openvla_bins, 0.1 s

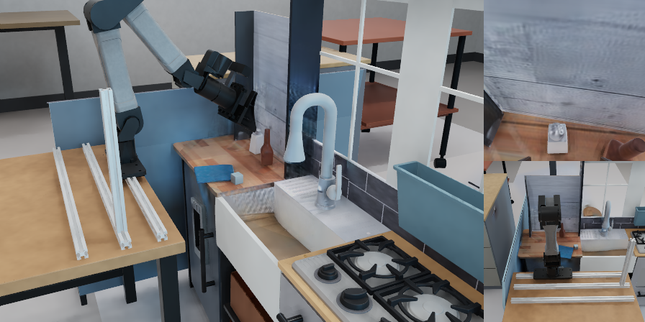R 11 -103 1388, 73 33 60, 51 32 -80, 74. Camera 534, 0 -92 -38

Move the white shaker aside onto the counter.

128 127 128 128 128 127 255
